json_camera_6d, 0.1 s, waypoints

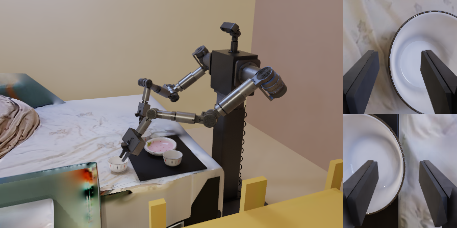R -215 80 2106, -19 98 5, -34 -11 93, 31. L -273 245 1687, -55 82 16, -48 -47 74, 30. Camera 905, 0 -94 -34
{"right": {"position": [-0.215, 0.080, 2.106], "rotation": [-0.921, -0.161, -0.355, -0.340, -0.112, 0.934], "gripper": 0.031}, "left": {"position": [-0.273, 0.245, 1.687], "rotation": [-0.682, -0.335, -0.650, -0.478, -0.468, 0.743], "gripper": 0.030}}

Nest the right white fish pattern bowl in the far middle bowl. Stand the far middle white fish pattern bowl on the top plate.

{"right": {"position": [-0.215, 0.088, 2.110], "rotation": [-0.919, -0.168, -0.357, -0.343, -0.110, 0.933], "gripper": 0.031}, "left": {"position": [-0.272, 0.255, 1.688], "rotation": [-0.682, -0.329, -0.654, -0.491, -0.456, 0.742], "gripper": 0.031}}
